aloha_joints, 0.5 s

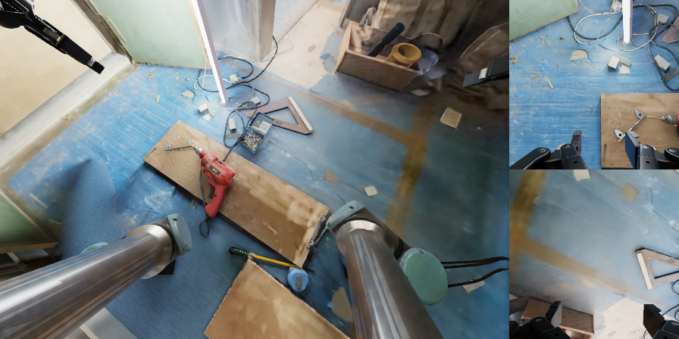R joints 44 -126 111 -94 -69 -40, 375 -446 413, 46 3 -89, 3 100 5, 88. L joints -64 -80 -98 -83 81 -123, 490 427 367, 21 -7 -97, -52 -85 -5, 51. Camera 112 1 646, 33 1 -95, 1 -100 -1
[-1.126, -1.396, -1.703, -1.449, 1.418, -2.148, 0.59, 0.765, -2.196, 1.938, -1.639, -1.211, -0.704, 1.00]

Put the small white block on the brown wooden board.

[-1.417, -1.804, -1.705, -1.145, 1.533, -2.145, 0.59, 0.765, -2.196, 1.938, -1.639, -1.211, -0.704, 1.00]
